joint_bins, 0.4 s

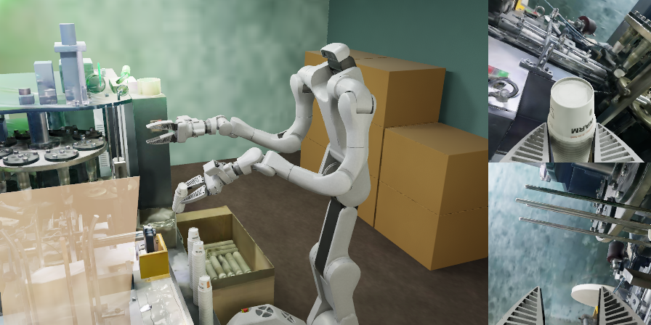R joints -73 -5 15 -115 89 -25 -19, 566 -268 567, 99 15 0, 4 -26 -97, 63. L joints 65 17 37 -113 -64 19 46, 476 -45 365, 83 -29 -47, -1 -86 51, 50. Base. Camera 756 1666 1132, -28 -90 -34, -95 30 0

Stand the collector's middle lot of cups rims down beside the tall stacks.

128 128 128 128 128 128 128 137 130 124 129 129 141 141 131 99 128 128 128
